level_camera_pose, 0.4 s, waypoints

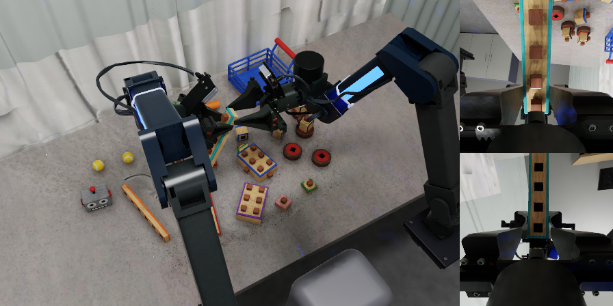R 7 753 654, -92 2 -38, 38 -11 -92, 45. L -15 765 640, 83 47 29, -39 12 91, 31. Camera 1037, 0 81 59, 100 1 0
R502688413408502462538489408045 L496691410583547529461512591031

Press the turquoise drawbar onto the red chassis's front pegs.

R502688413409502460540489409045 L496691410583547529461512591000
